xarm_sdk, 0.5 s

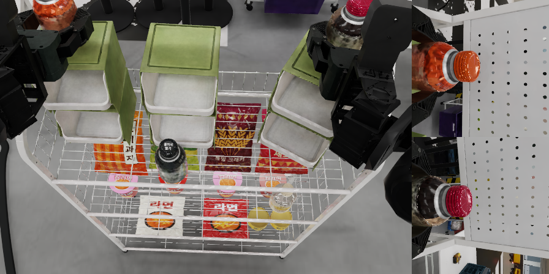R 675 -206 327, 94 -16 -31, -17 -99 0, 60. L 700 277 319, 95 4 -32, 4 -100 0, 60. Camera 234 7 775, 45 2 -89, 4 -100 0
right.set_servo_cartesian([675.2, -205.9, 326.6, -179.5, -71.8, -10.0])
right.set_gripper_position(540)
left.set_servo_cartesian([699.6, 277.2, 318.8, 179.9, -71.2, 2.2])
left.set_gripper_position(543)

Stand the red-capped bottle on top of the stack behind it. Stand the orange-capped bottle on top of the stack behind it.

right.set_servo_cartesian([679.0, -206.8, 310.8, -179.5, -71.7, -10.1])
right.set_gripper_position(405)
left.set_servo_cartesian([703.8, 276.0, 305.8, 179.8, -71.4, 2.2])
left.set_gripper_position(403)
